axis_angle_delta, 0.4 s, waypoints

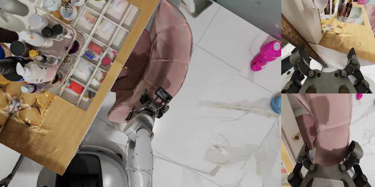R 568 -455 149, 43 -31 -85, -67 -74 -8, 121. L 258 246 221, 96 -15 -26, -15 -99 -1, 121. Camera 722 -395 1312, -11 1 -99, 0 -100 -1

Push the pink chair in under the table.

right position: 0.9 3.5 0.0; rotation: 0.67 -0.30 0.68 2.0
